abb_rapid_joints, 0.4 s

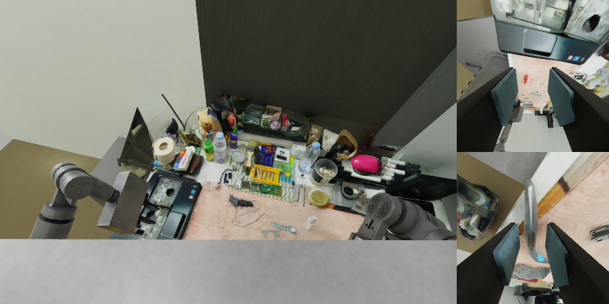R joints 139 -90 -64 102 33 -73 -150, 110 -270 24, 13 -27 -95, 90 44 0, 28. L joints -88 -93 116 -121 -20 110 -119, 291 240 194, -3 -41 -91, 100 -9 0, 34. Torso joints 12. Base. Camera 72 1 875, 56 0 -83, 0 -100 1
T_ROB_R: MoveAbsJ [139.3,-90.1,-64.4,102.2,33.2,-73.1,-150.4], vmax, fine, tool0;
T_ROB_R: g_MoveTo 28.1;
T_ROB_L: MoveAbsJ [-88.3,-93.2,116.2,-120.8,-20.2,110.2,-119.4], vmax, fine, tool0;
T_ROB_L: g_MoveTo 34.1;
Set_torso [12.5];
Set_base [0.0,0.0,0.0];

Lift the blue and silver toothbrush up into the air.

T_ROB_R: MoveAbsJ [140.8,-92.6,-68.0,101.7,34.3,-69.8,-147.5], vmax, fine, tool0;
T_ROB_R: g_MoveTo 27.8;
Set_base [-0.1,-0.1,0.0];
